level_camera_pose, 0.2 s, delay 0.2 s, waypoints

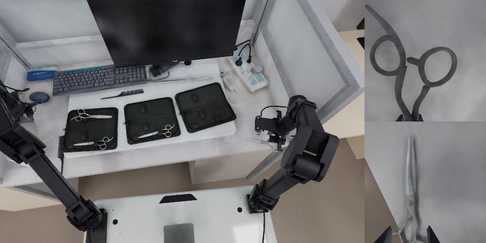R 357 861 365, -17 99 2, 20 1 98, 31. L -659 830 439, -5 100 6, 84 0 54, 11. Camera 917, -1 89 46, 100 1 0
R589715341483599502520501598031 L335707360495600506584500554011

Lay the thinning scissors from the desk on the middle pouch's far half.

R589715341483599502521501598030 L335705360495600508584500554000
